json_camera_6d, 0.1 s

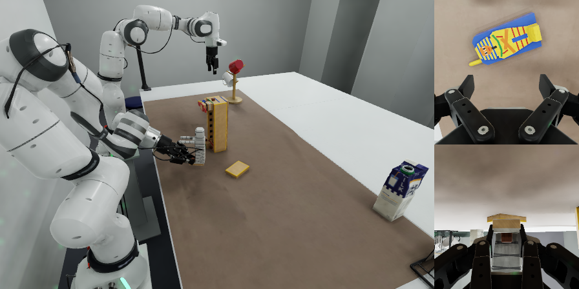R -110 66 1012, 84 48 26, 5 -54 84, 31. L -33 -472 1531, 0 85 53, 39 49 -78, 87. Camera 647, 0 -85 -53
{"right": {"position": [-0.110, 0.066, 1.012], "rotation": [-0.540, 0.693, 0.478, 0.047, -0.542, 0.839], "gripper": 0.031}, "left": {"position": [-0.033, -0.472, 1.531], "rotation": [0.922, -0.201, 0.332, 0.388, 0.486, -0.783], "gripper": 0.087}}

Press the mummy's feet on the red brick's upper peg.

{"right": {"position": [-0.135, 0.033, 1.055], "rotation": [-0.545, 0.754, 0.368, -0.153, -0.521, 0.840], "gripper": 0.000}, "left": {"position": [-0.033, -0.472, 1.531], "rotation": [0.922, -0.200, 0.333, 0.388, 0.486, -0.783], "gripper": 0.087}}
